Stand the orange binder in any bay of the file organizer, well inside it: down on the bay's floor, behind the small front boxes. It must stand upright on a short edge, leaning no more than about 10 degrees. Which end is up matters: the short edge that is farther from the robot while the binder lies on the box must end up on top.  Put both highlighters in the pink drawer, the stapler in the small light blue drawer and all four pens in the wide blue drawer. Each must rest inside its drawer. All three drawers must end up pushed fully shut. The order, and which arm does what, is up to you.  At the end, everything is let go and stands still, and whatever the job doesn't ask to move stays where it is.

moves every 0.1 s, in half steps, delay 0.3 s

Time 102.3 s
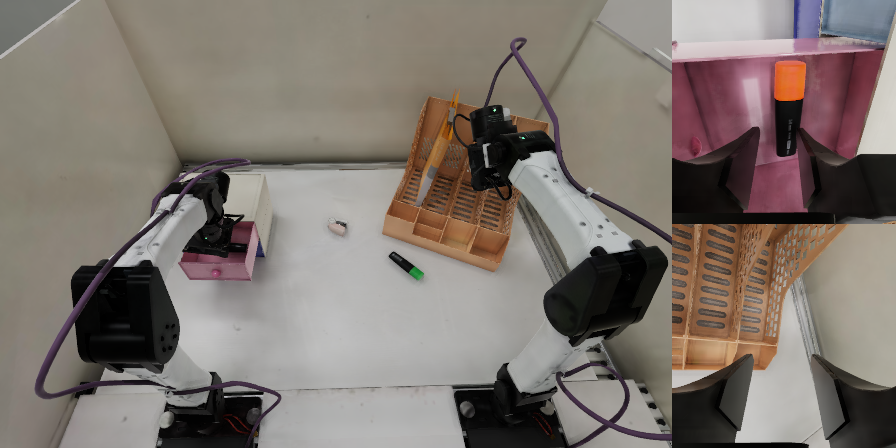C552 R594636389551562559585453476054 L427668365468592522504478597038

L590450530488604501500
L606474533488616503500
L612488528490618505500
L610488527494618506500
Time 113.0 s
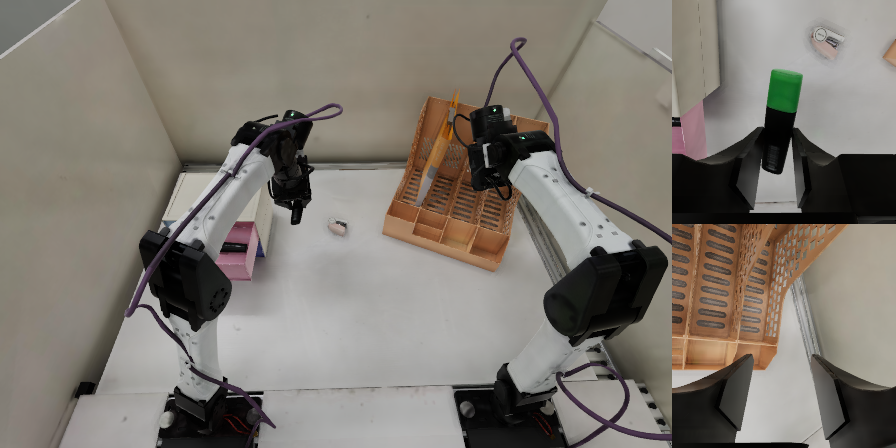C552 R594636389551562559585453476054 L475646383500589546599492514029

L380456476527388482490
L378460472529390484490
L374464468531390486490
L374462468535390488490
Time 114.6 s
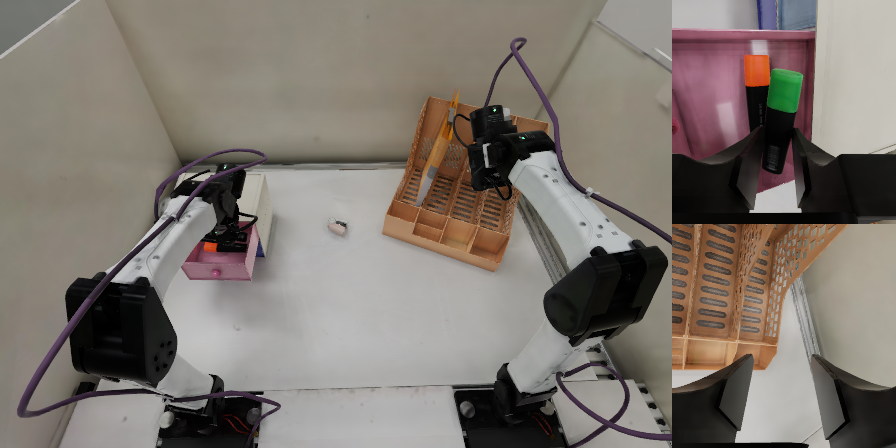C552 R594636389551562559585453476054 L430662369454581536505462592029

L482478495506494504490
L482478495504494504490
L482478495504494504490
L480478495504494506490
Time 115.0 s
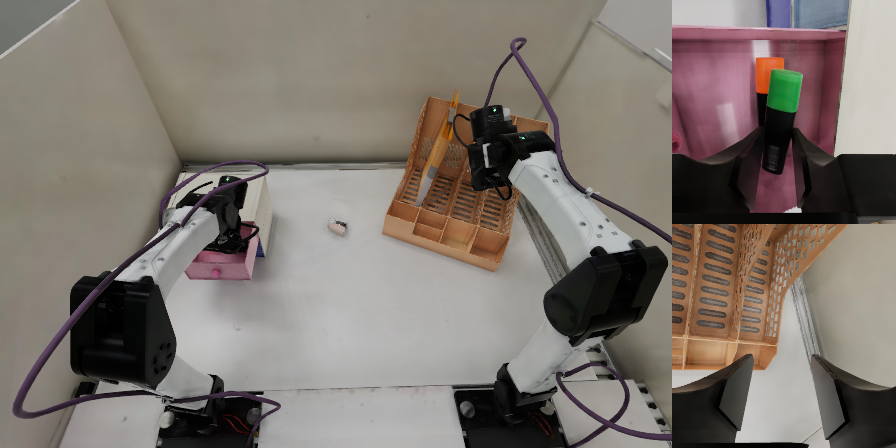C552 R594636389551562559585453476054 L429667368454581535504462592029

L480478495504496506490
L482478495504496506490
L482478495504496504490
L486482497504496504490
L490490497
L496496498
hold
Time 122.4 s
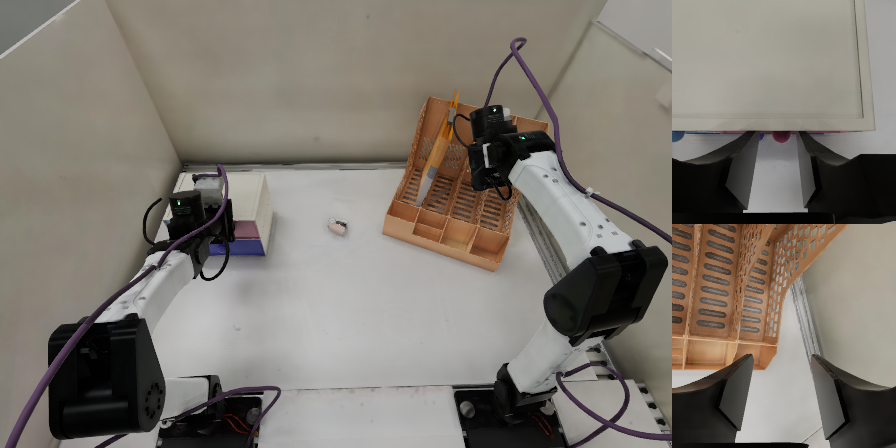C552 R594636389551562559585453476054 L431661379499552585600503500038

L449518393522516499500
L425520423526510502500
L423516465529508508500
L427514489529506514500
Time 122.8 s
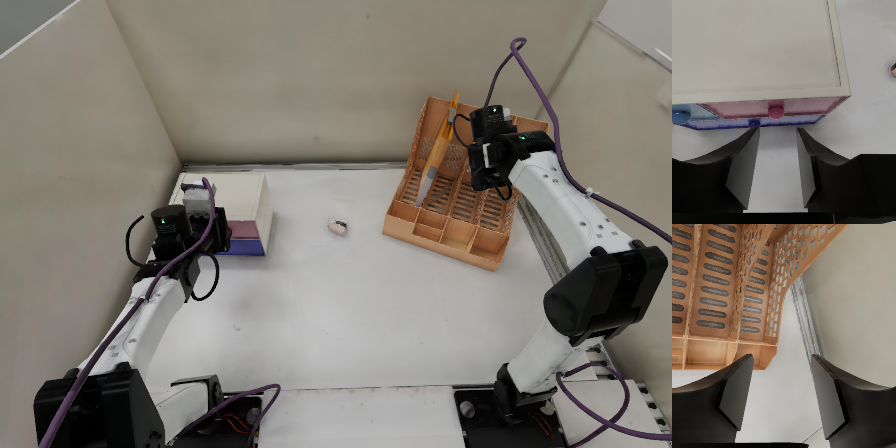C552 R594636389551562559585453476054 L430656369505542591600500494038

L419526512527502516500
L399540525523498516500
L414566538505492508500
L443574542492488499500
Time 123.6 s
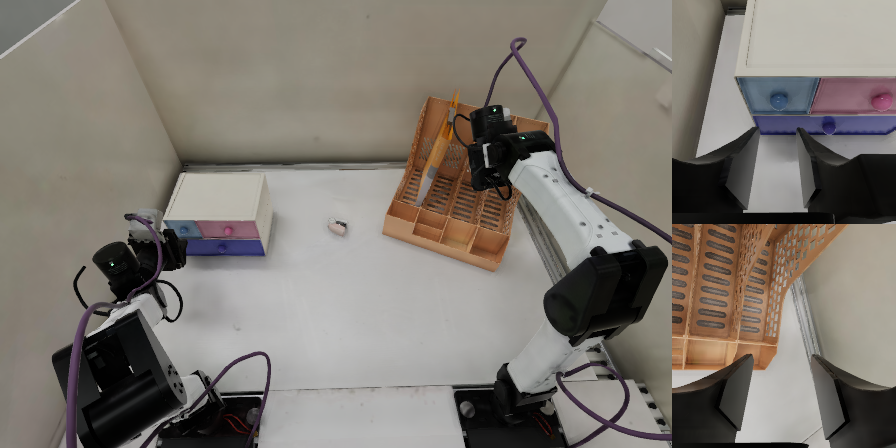C552 R594636389551562559585453476054 L403664369499524597600502501038

L498528522490496497500
L498528506490496497500
L498526494490494497500
L499524492492494499500
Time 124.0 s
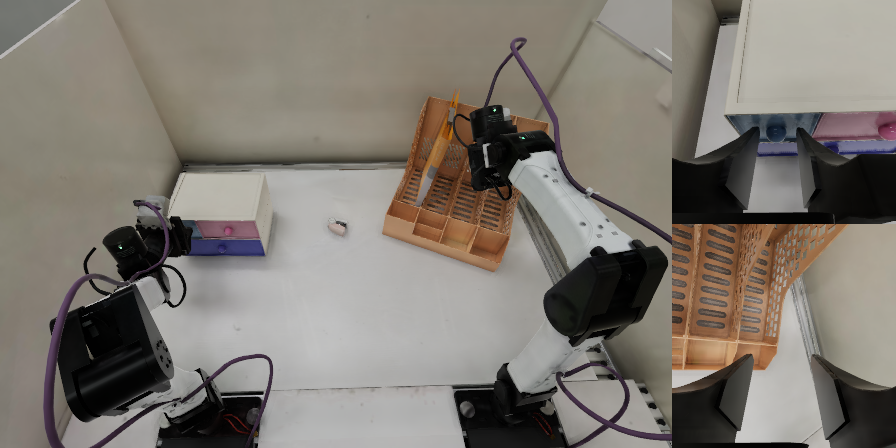C552 R594636389551562559585453476054 L403663378501524597600503499038

L499524492492494499500
L499524492492496499500
L499524492492496499500
L499524492492496499500
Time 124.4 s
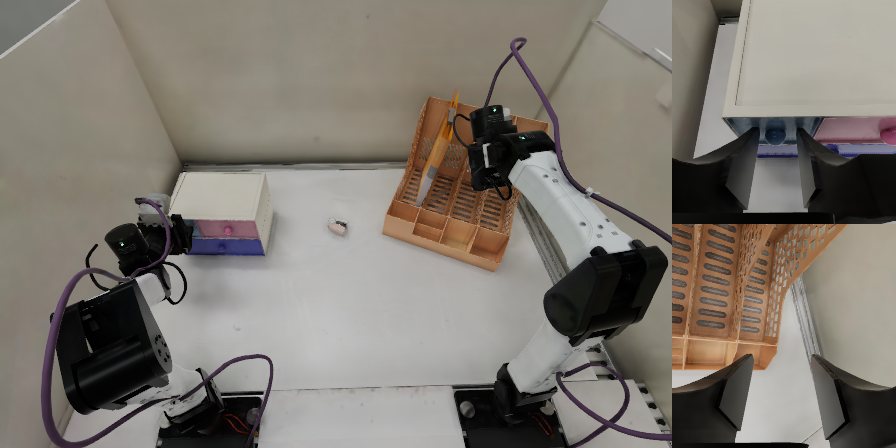C552 R594636389551562559585453476054 L403664379500524597600503499038

L499524492492496499500
L499524492492496497500
L501522492492498497500
L501522492492498497500
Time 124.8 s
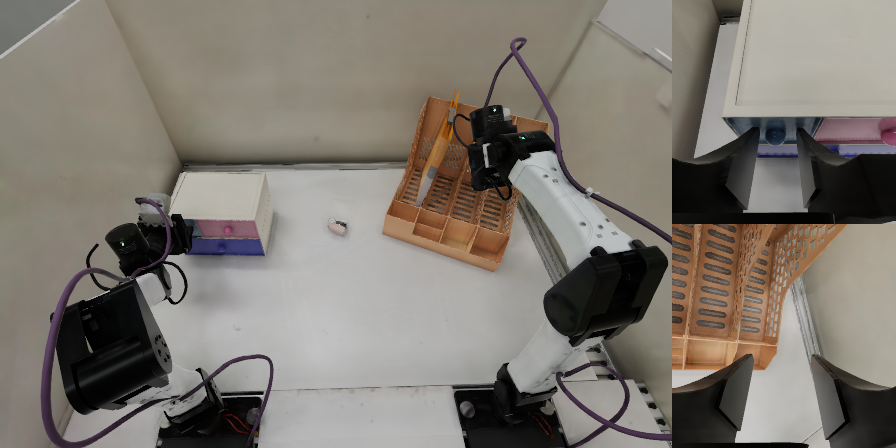C552 R594636389551562559585453476054 L403664379500524597600503499038

L501520492492500497500
L503518492494500496500
L504514494
L502508496
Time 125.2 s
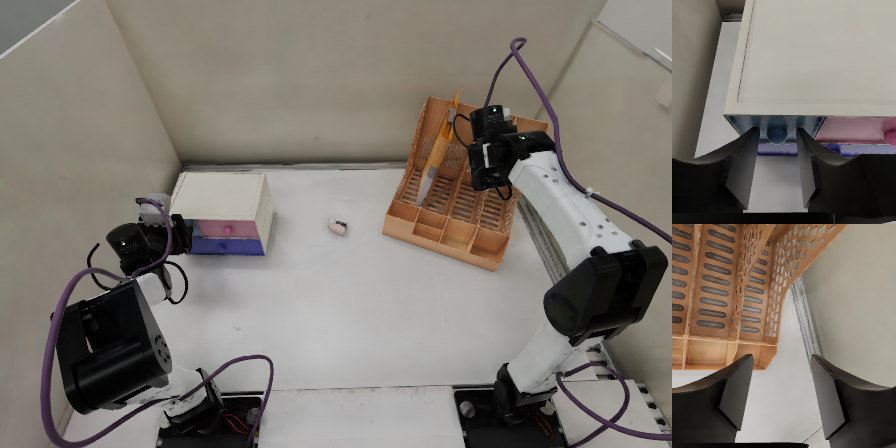C552 R594636389551562559585453476054 L403665379498526597600503501038

hold
hold
hold
hold
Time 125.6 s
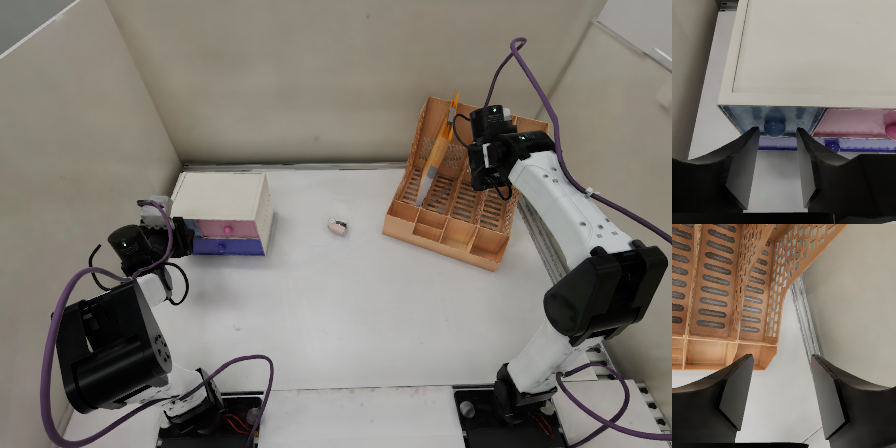C552 R594636389551562559585453476054 L403667378498528596600502501038

L498500506502504502500
L497502512502508502500
L497504512502506502500
L497494512504506504500
L495478510508504505500
L495472510511504507500
L495472510511504507500
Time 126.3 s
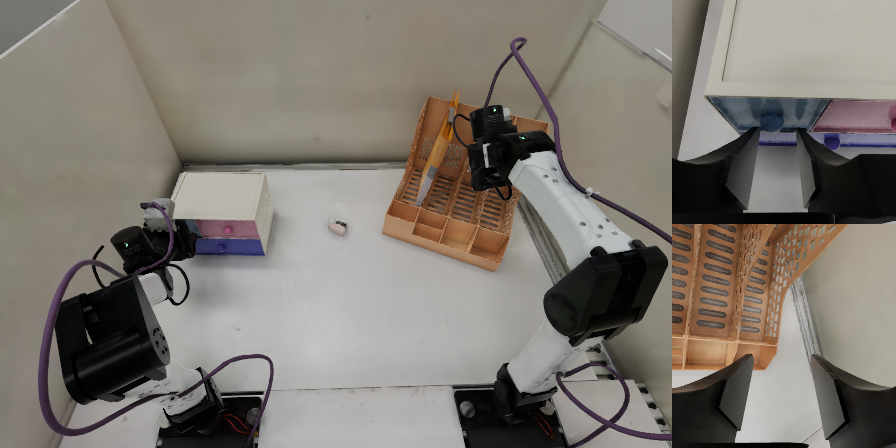C552 R594636389551562559585453476054 L404671378500532595600499500038

L493472511511502507500
L493472511511502507500
L493474511508502505500
L495476508506502506500
L494482506504502504500
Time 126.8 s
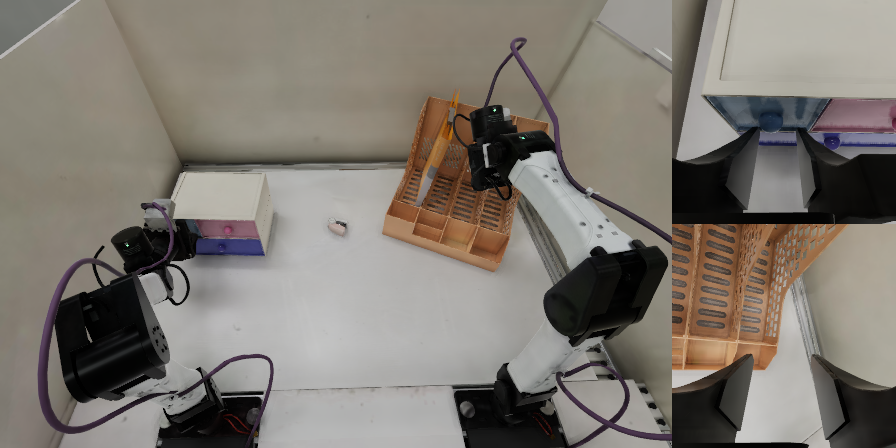C552 R594636389551562559585453476054 L404671379501531595600500499038

L494486504
L496492502
L498494502
L500496502
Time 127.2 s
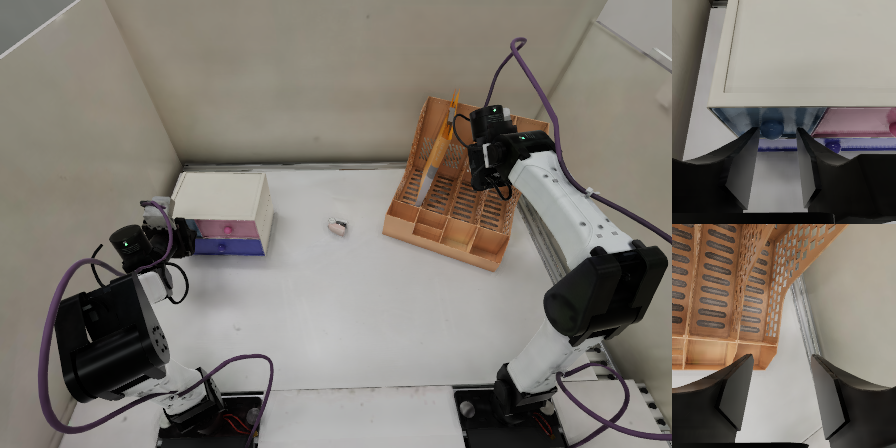C552 R594636389551562559585453476054 L404669379501529596600502498038

L500496502
L500496502
hold
hold
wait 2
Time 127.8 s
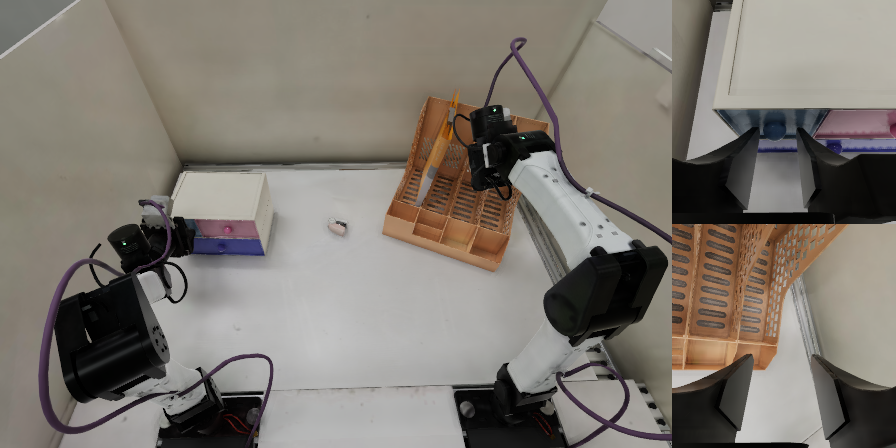C552 R594636389551562559585453476054 L403668380501528596600502498038

hold
L502502498500500500462
L502500498500500500462
L502502498500500500476
L502502496500500498481
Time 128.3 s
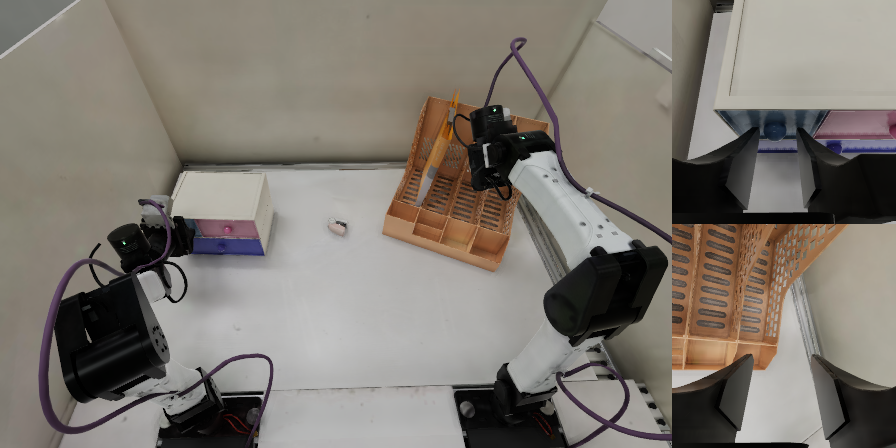C552 R594636389551562559585453476054 L403668380501528596600502498031

L502502496500500498481
L502502496500500498481
L503504486
L502508476
L502508464
L503508454
L503508452
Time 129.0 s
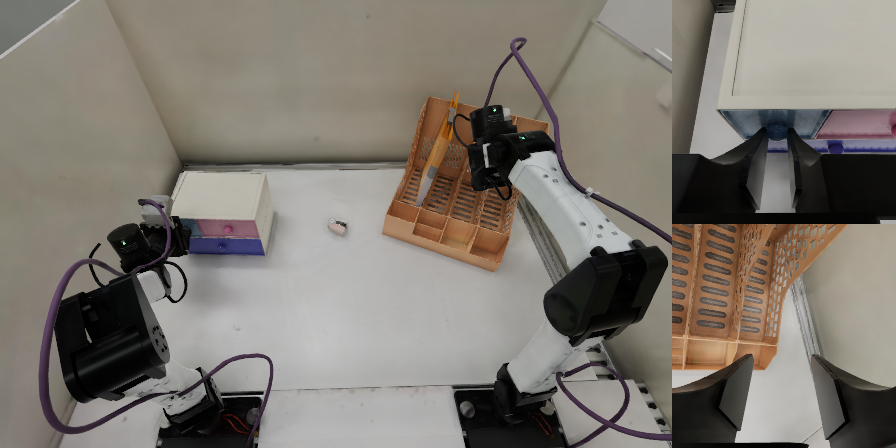C552 R594636389551562559585453476054 L403668380501528596600503498020

L503508452
L501508452
L501508452
L501508452
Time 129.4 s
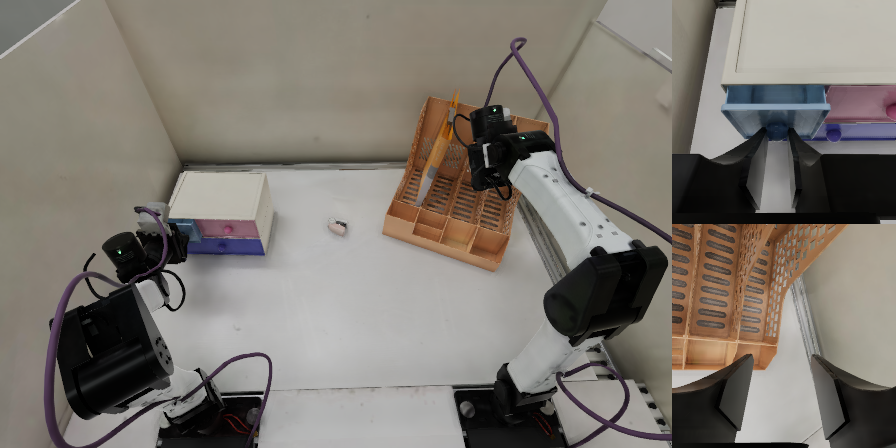C552 R594636389551562559585453476054 L403668374501528596600502498020

L501506452
L501506452
L503506454
L503508454
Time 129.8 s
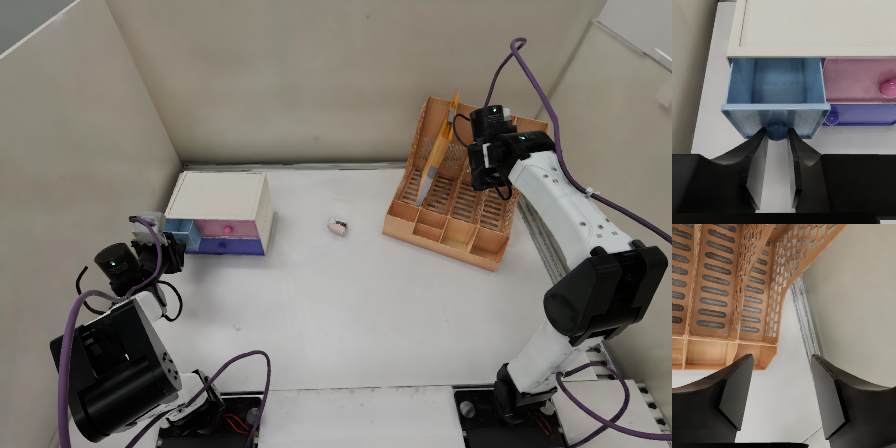C552 R594636389551562559585453476054 L403668368501528596600502498020

L501506454
L501506454
L501506456
L501506456
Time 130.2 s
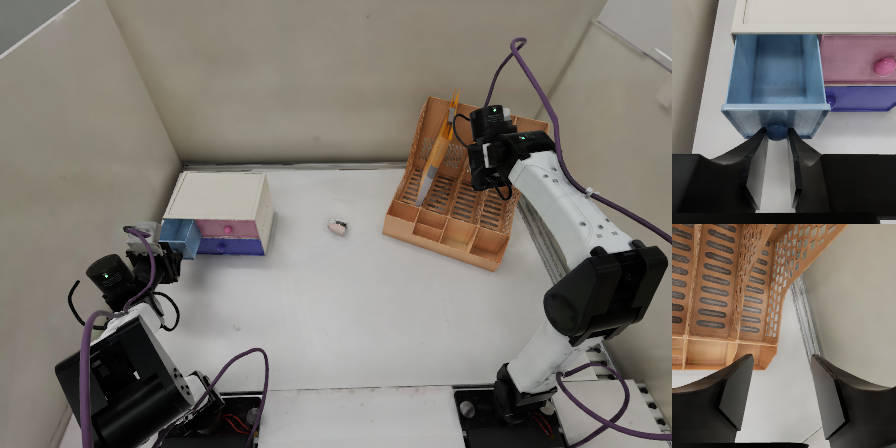C552 R594636389551562559585453476054 L402668361501528596600502498020

L501506456
L501504456
L503504456
L502504470
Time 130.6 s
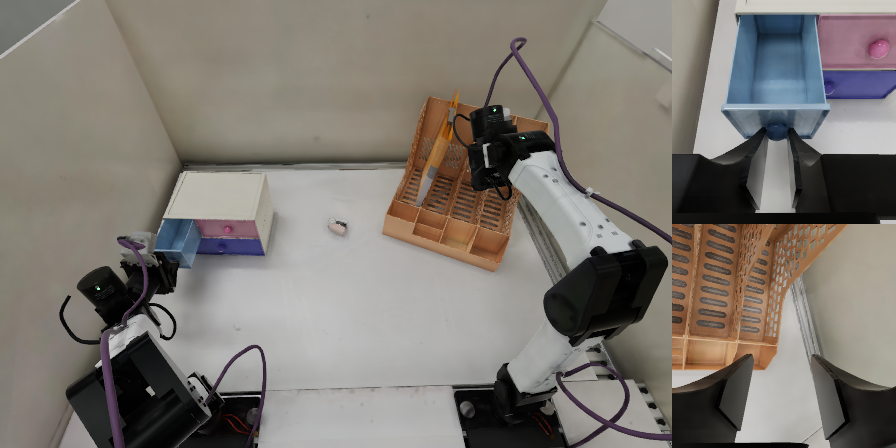C552 R594636389551562559585453476054 L402668355501528596600502498020

L503504482
L501506492
L502506496
L502506496
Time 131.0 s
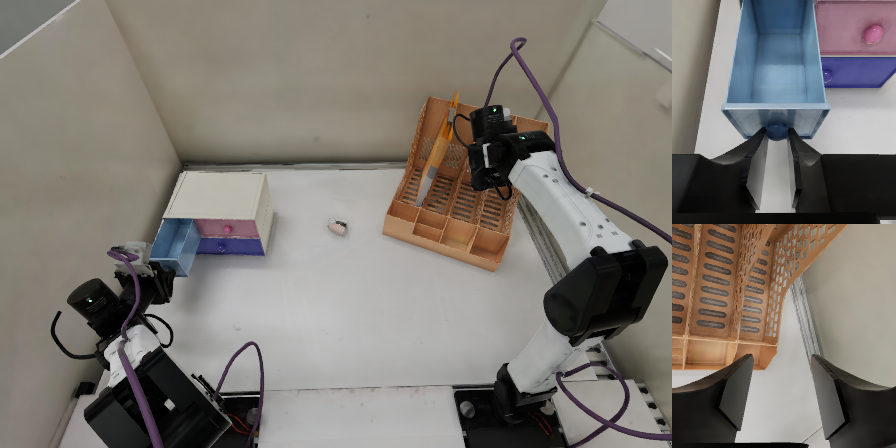C552 R594636389551562559585453476054 L402667349501528596600502498020

L502506496
L502506496
L502506496
L502504498
L504504500
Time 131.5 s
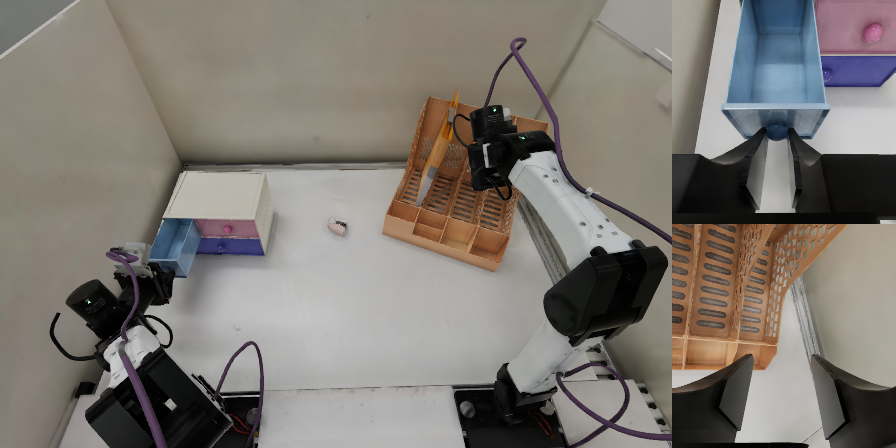C552 R594636389551562559585453476054 L402667349501528596600502498020

hold
hold
hold
hold
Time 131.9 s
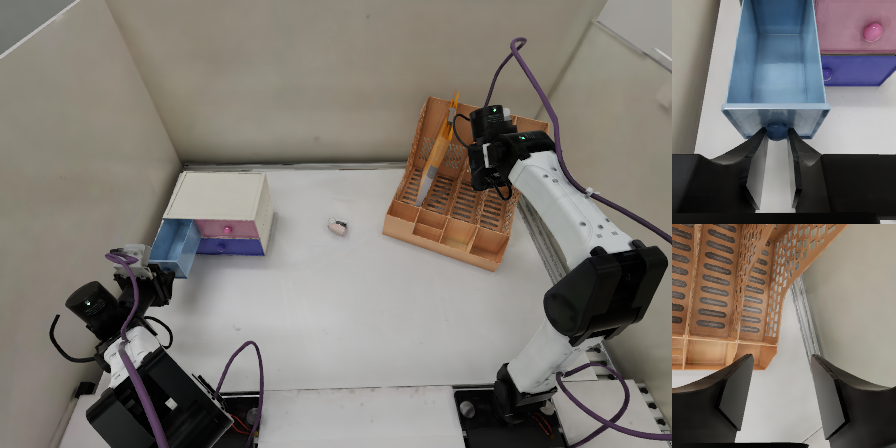C552 R594636389551562559585453476054 L402668348501527596600502498020

L510506497498504496521
L518510495496508494521
L528516472495512492520
L535522448493516490500
L531530424489508485500
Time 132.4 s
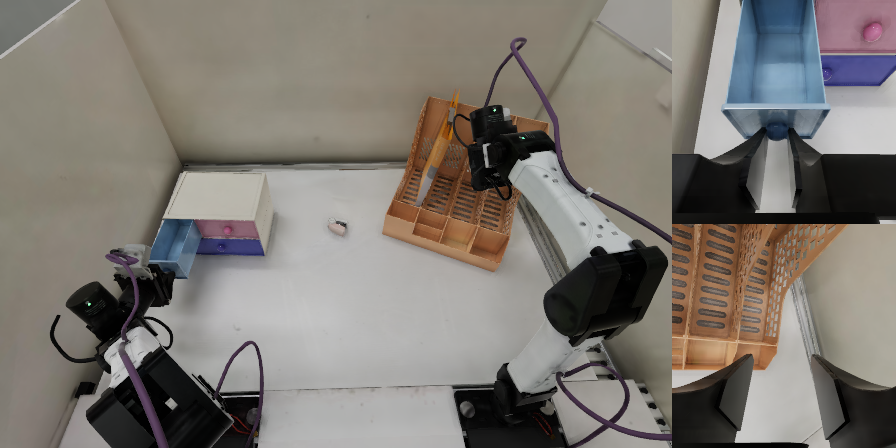C552 R594636389551562559585453476054 L402668348502527596600502498029

L528540410485504481500
L541544419470496472500
L552544432458492465500
L569516481456496471500
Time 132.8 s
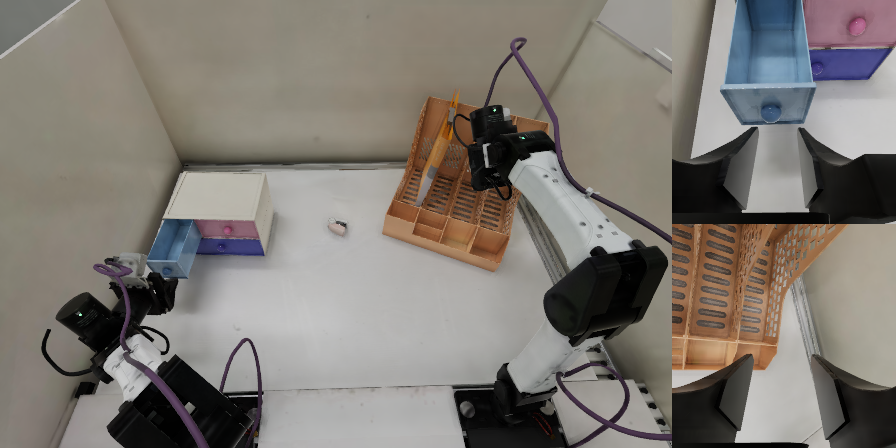C552 R594636389551562559585453476054 L403666342504526597600501496040

L567486517457498481500
L566484530461500487500
L550486521463494488500
L539490513459486489500
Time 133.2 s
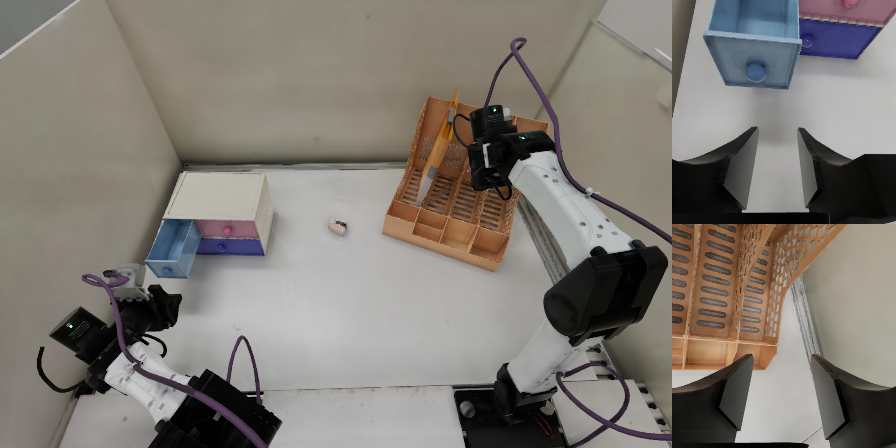C552 R594636389551562559585453476054 L409668336505537593600491498040

L541488513453482489500
L560462534449488493500
L572446549448490500500
L581438573452496507500
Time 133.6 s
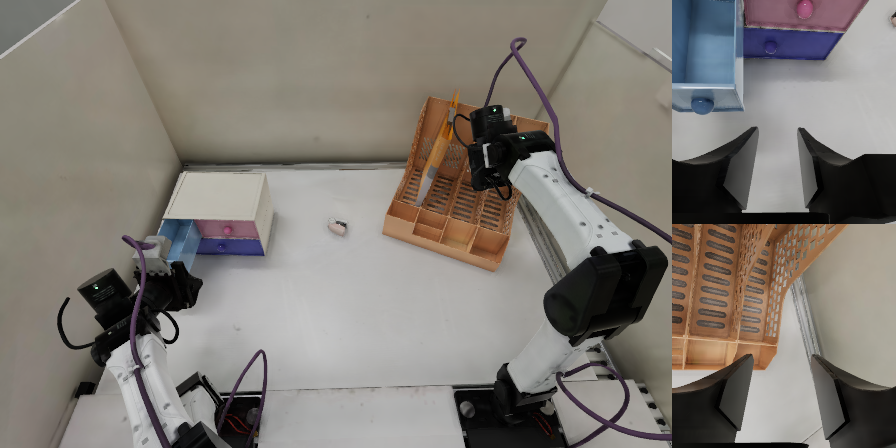C552 R594636389551562559585453476054 L421662342513547587599488492040

L584442588457500513500
L585462600461502519500
L588478608465502522500
L594502608470504524500
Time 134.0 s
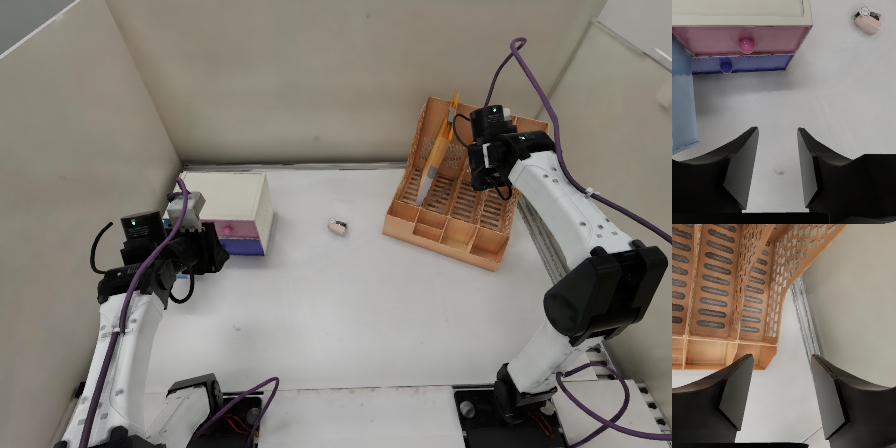C552 R594636389551562559585453476054 L438651354521561576598484486040

L599518606474506526500
L597542596476506526500
L592554588478508526500
L579560571482506523500
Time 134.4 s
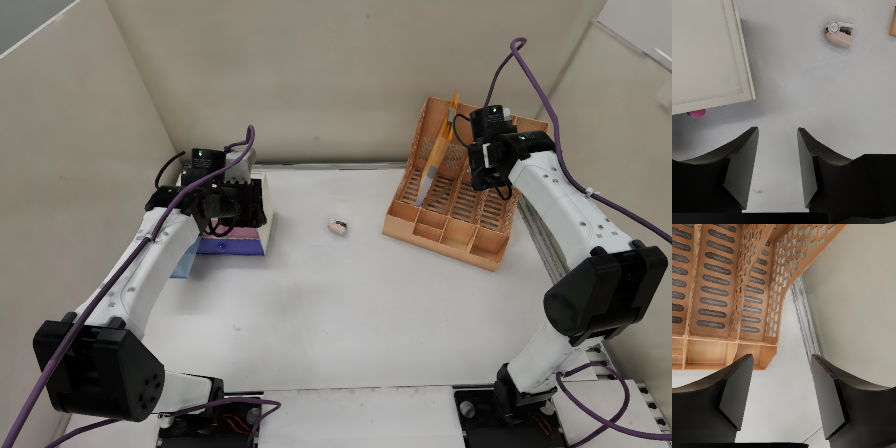C552 R594636389551562559585453476054 L457646374524572565597487478040

L568558562486506523500
L553558543487504521500
L544556533489504521500
L538556524489502521500
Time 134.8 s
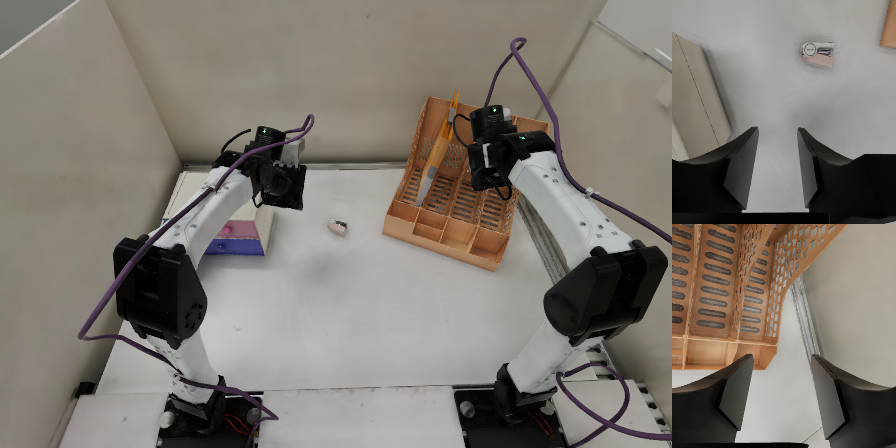C552 R594636389551562559585453476054 L476654390524579556595491471040

L533556520489502521500
L533560518487502521500
L531562516487502521500
L531564514487502521500
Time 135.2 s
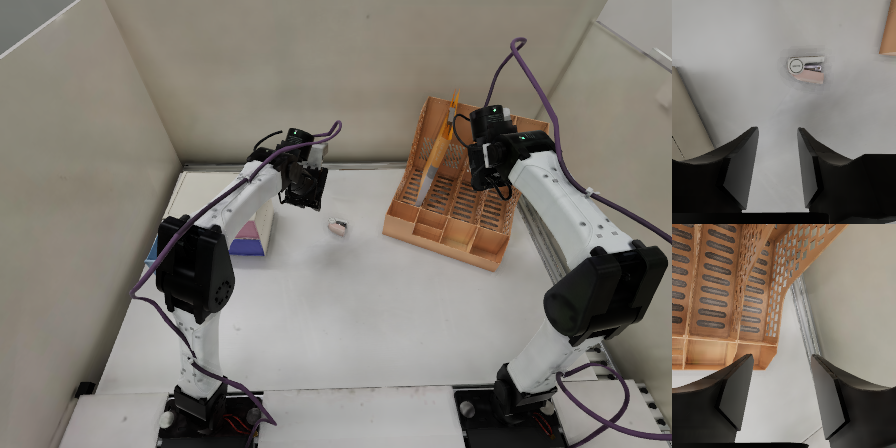C552 R594636389551562559585453476054 L486663397523583551594494468040

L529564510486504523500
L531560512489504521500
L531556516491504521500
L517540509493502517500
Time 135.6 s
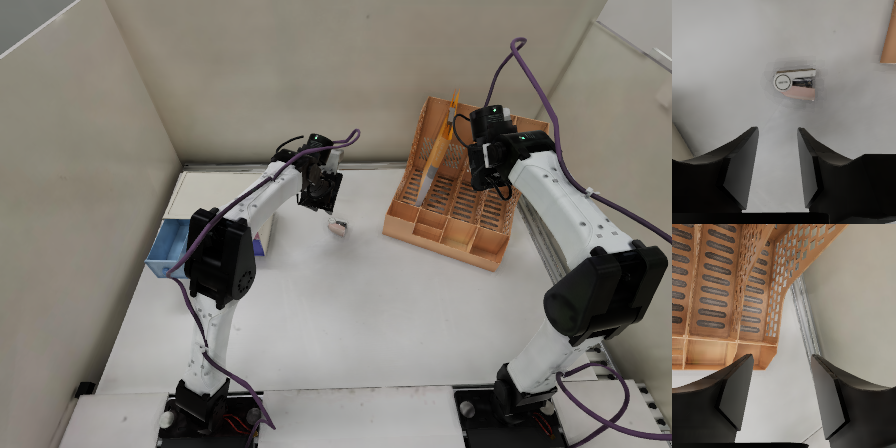C552 R594636389551562559585453476054 L493670400521585548594496465040

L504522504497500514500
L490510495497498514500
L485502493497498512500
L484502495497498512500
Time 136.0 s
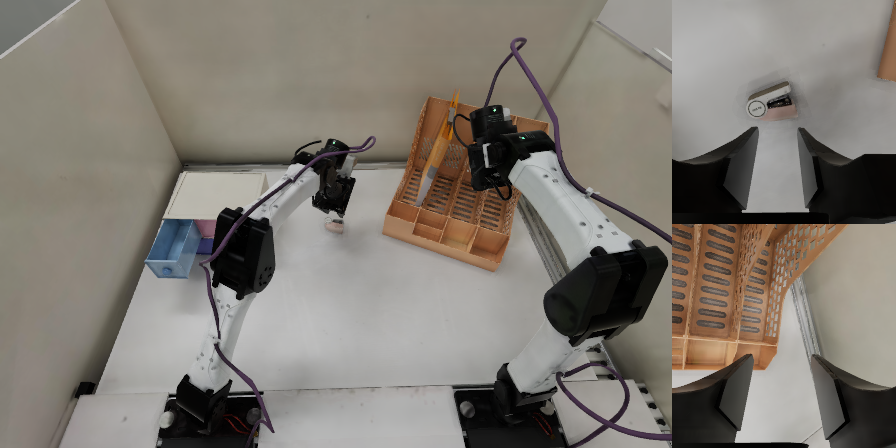C552 R594636389551562559585453476054 L501678404520587545593498462040

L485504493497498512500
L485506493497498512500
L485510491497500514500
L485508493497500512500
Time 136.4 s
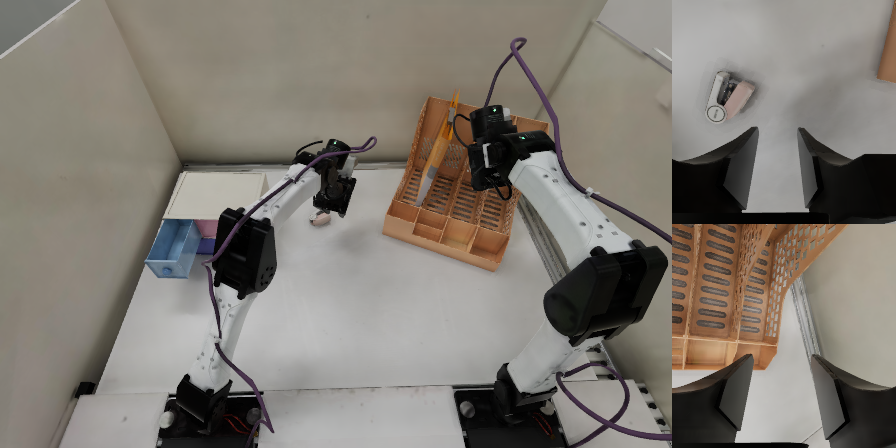C552 R594636389551562559585453476054 L501678405520587545593498463040

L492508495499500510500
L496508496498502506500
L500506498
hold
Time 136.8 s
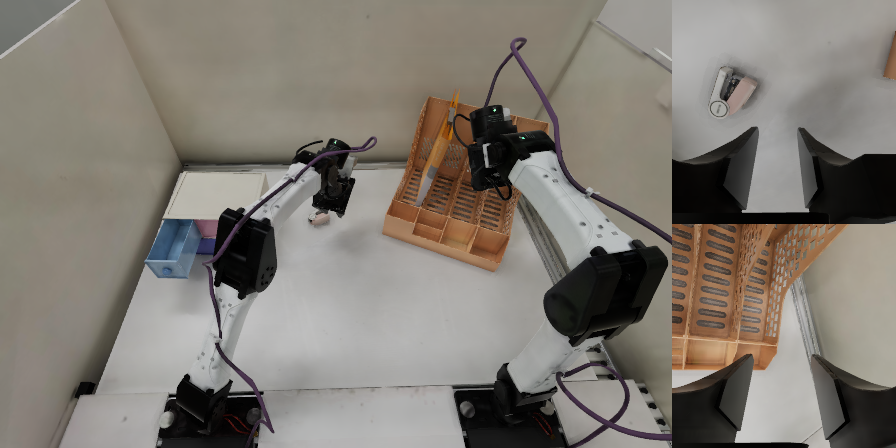C552 R594636389551562559585453476054 L499678404516588544593501464040

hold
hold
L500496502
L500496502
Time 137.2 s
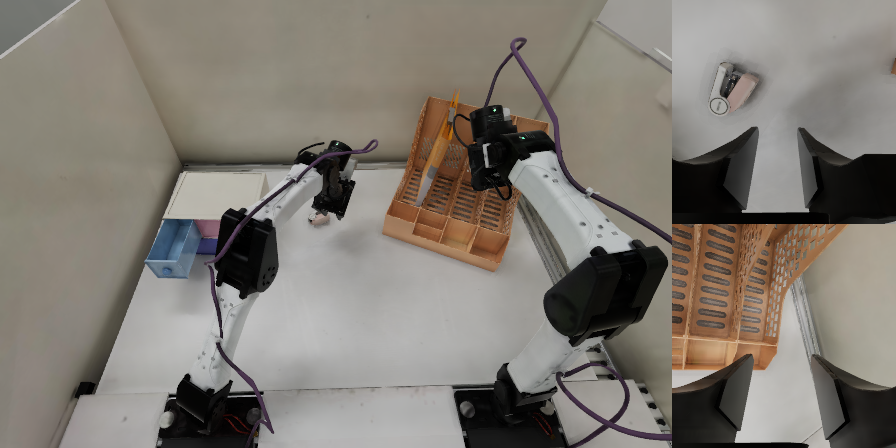C552 R594636389551562559585453476054 L499680403514589543593503463040

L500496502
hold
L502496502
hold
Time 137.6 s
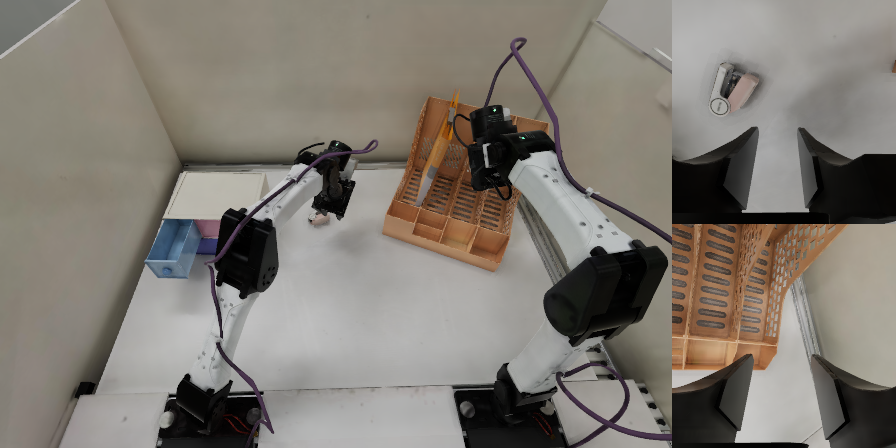C552 R594636389551562559585453476054 L499680403514589543593503463040

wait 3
L492498501498480498540
L484500499496460496540
L472500500493436492531
L462504501491418493500
L454506503491404493500
L450506507493396492500
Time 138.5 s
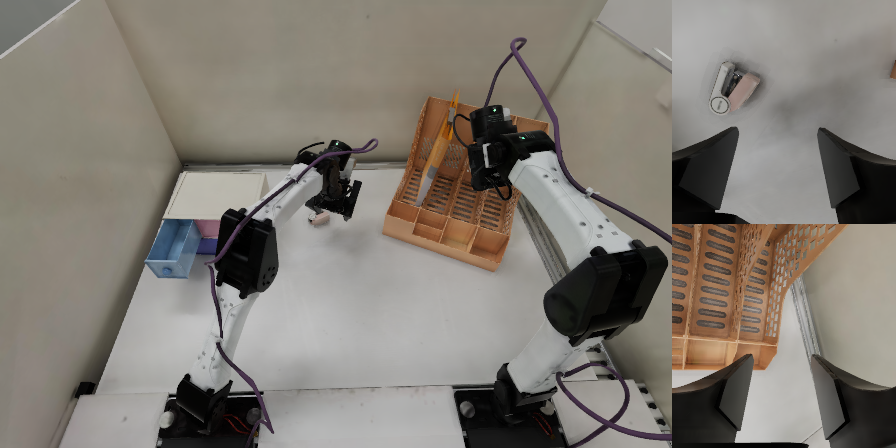C552 R594636389551562559585453476054 L499679404514589544594502466078

L445514510495396492500
L441516510497396492500
L441518510500408496500
L445514512504418498500
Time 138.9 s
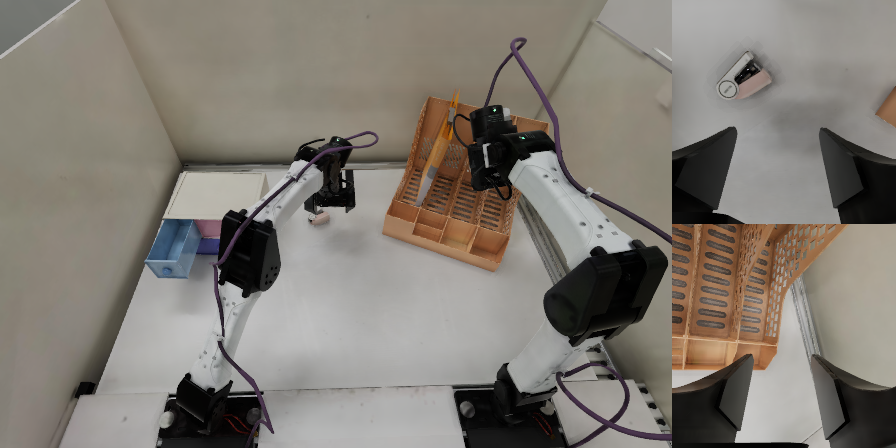C552 R594636389551562559585453476054 L496677406501588547600495507082

L455514509502438500500
L462514507500454502500
L470512506500474504500
L472514502496486506500
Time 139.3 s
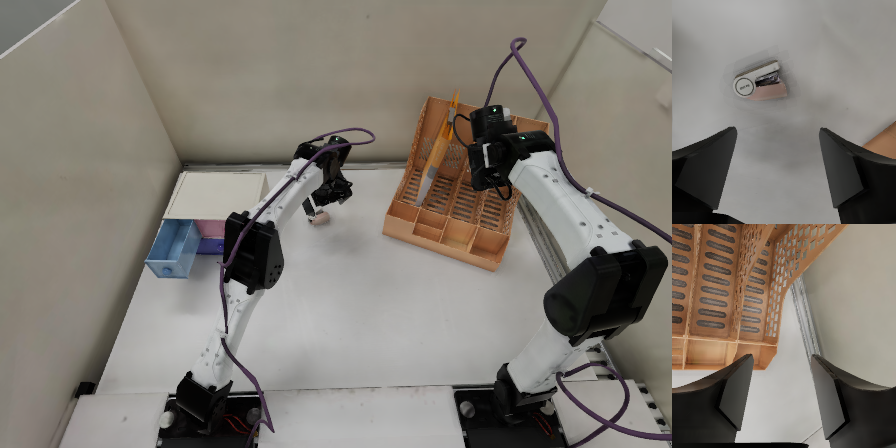C552 R594636389551562559585453476054 L491677409488588546589489544082

L472516496494492506500
L472516496495492508500
L472516496495492508500
L474516496494492506500
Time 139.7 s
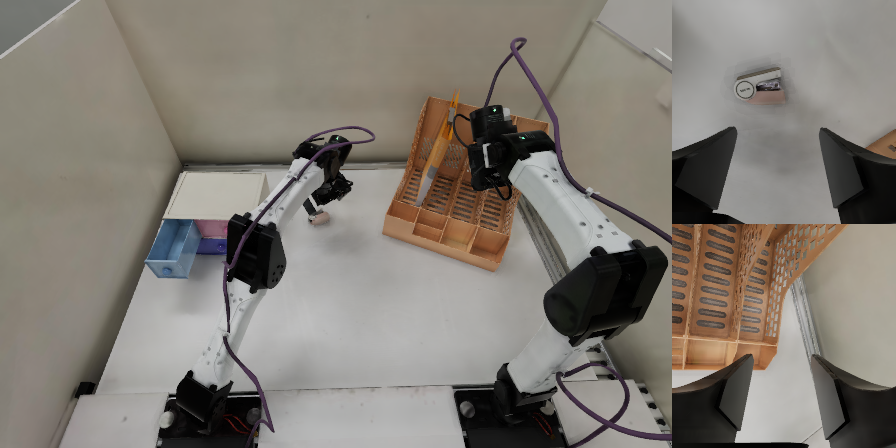C552 R594636389551562559585453476054 L490676410485587547584486553082

L474516496494492506500
L476516496494492506500
L482514495496494506500
L490512495496496504500
L498506496
L502506496
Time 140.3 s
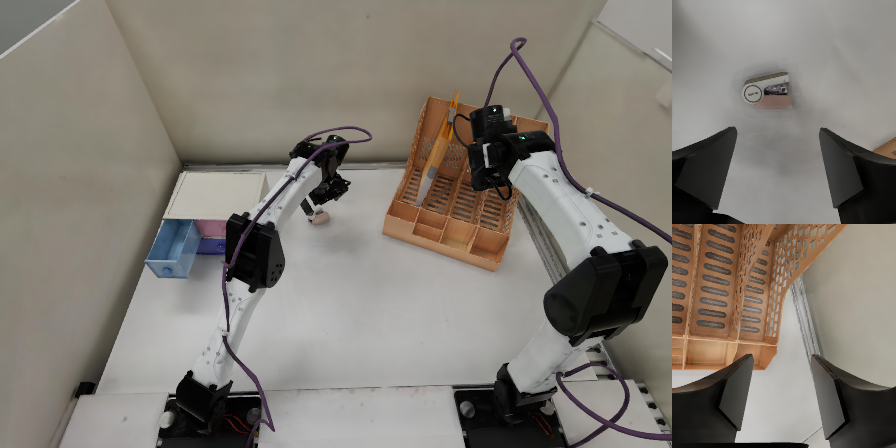C552 R594636389551562559585453476054 L487677410482587545583489555082

L504504498
L504502500
L504500500
L504498500
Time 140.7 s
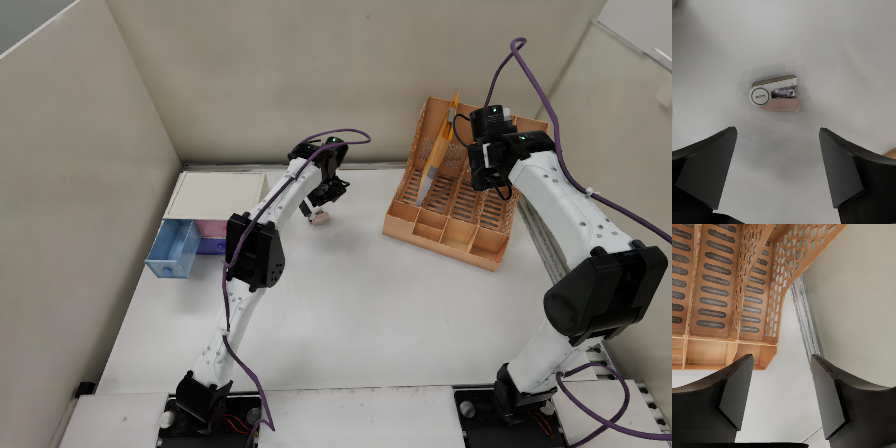C552 R594636389551562559585453476054 L486678410480588544582490556082

L504498500
L504498500
L504498500
L504496500
L504498500
hold
L507514522510502495500
L513530545518504493500
L507552542516504493500
L505542538516502493500
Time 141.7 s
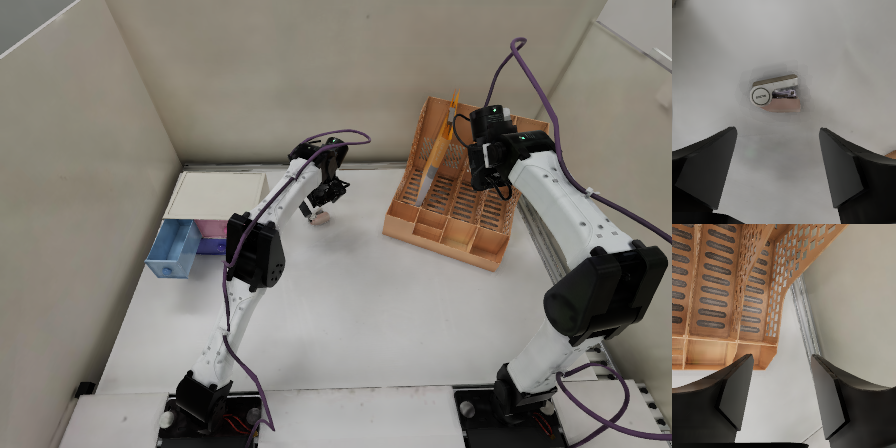C552 R594636389551562559585453476054 L486679410480588544582491556082

L500528528512502495500
L494512522510502495500
L493498519508502495500
L489502509504502498500
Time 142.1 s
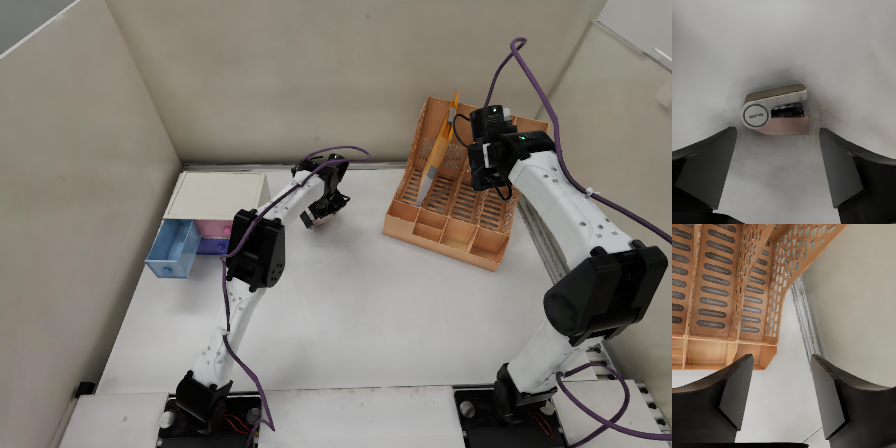C552 R594636389551562559585453476054 L486693410479588542582493556082

L489498509
L488498507
L489498509
L488498507
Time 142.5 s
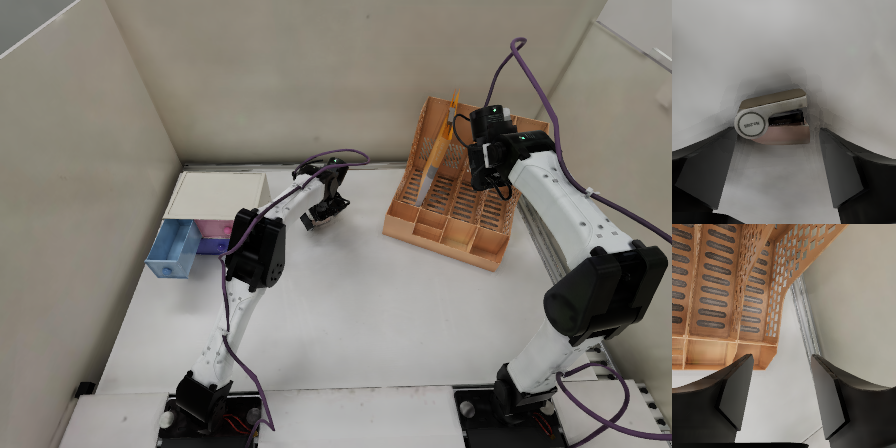C552 R594636389551562559585453476054 L487695411480588544582491556082

L488498507
L488498507
L488498507
L488498507
L488498507
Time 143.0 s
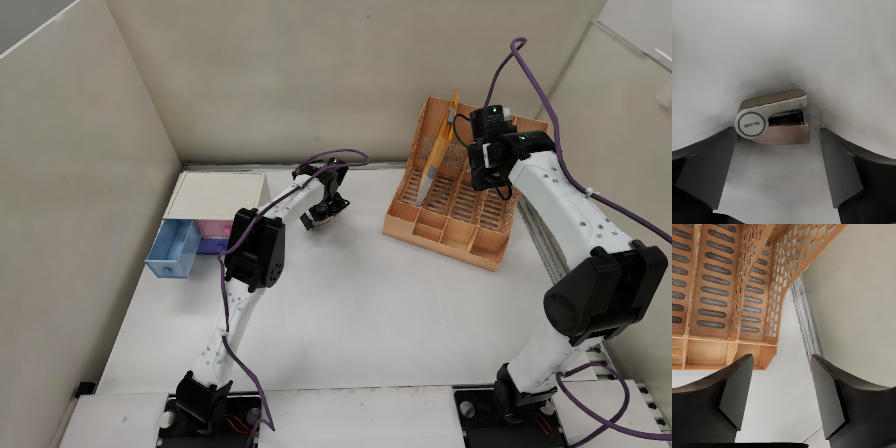C552 R594636389551562559585453476054 L487695411480587544583491556082

L490498505
L494500500
L498500498
L502500496
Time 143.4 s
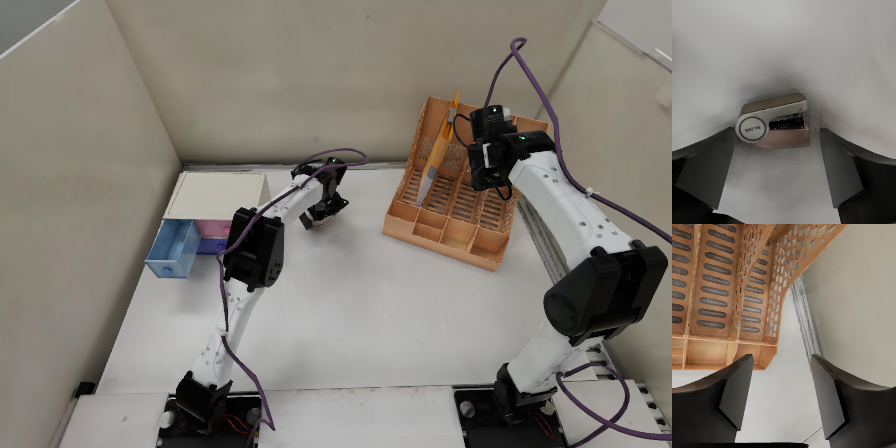C552 R594636389551562559585453476054 L486695412480587545582490556082

L502500496
L500498496498498500500
L498496498498492500500
L498496498498492500500
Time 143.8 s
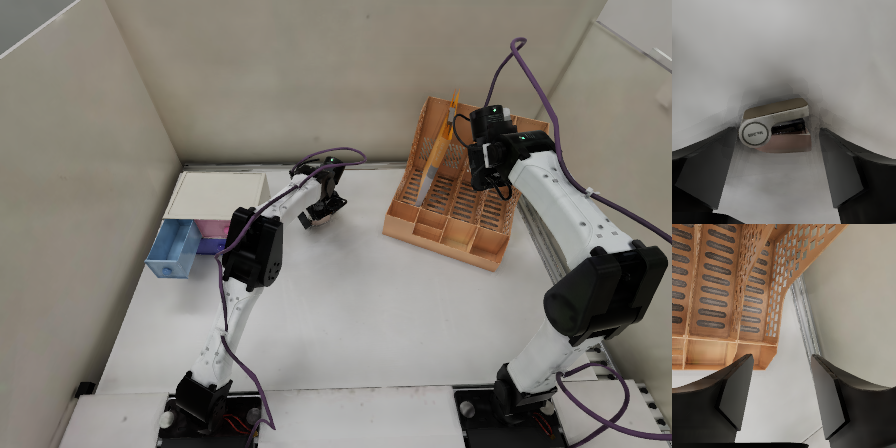C552 R594636389551562559585453476054 L485695413480587545582490556082

L498496498498494500500
L502496502
L506496504
L508496503
L506498502
L506502500
